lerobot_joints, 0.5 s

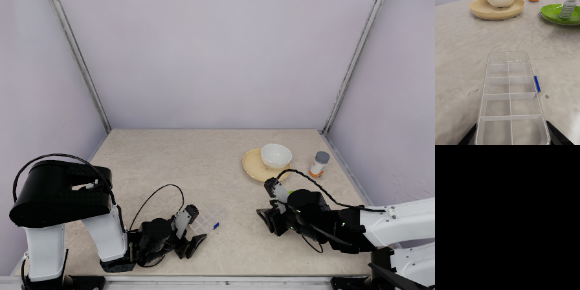R joints 64 70 18 16 23 15, 205 -150 91, 69 49 -53, -58 82 0, 54. L joints -71 113 18 66 -22 -10, 177 69 15, 60 -66 -45, -74 -67 -1, 66. Camera -175 0 653, 77 0 -63, 0 -100 0
{"right_j1.pos": 63.6, "right_j2.pos": 70.5, "right_j3.pos": 17.9, "right_j4.pos": 15.9, "right_j5.pos": 23.3, "right_j6.pos": 15.2, "right_grip.pos": 59, "left_j1.pos": -70.7, "left_j2.pos": 113.2, "left_j3.pos": 18.1, "left_j4.pos": 66.0, "left_j5.pos": -21.5, "left_j6.pos": -10.2, "left_grip.pos": 72}

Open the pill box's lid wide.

{"right_j1.pos": 76.0, "right_j2.pos": 86.1, "right_j3.pos": 26.4, "right_j4.pos": 25.4, "right_j5.pos": 31.1, "right_j6.pos": 18.8, "right_grip.pos": 58, "left_j1.pos": -70.8, "left_j2.pos": 113.2, "left_j3.pos": 18.0, "left_j4.pos": 66.0, "left_j5.pos": -21.8, "left_j6.pos": -10.2, "left_grip.pos": 66}
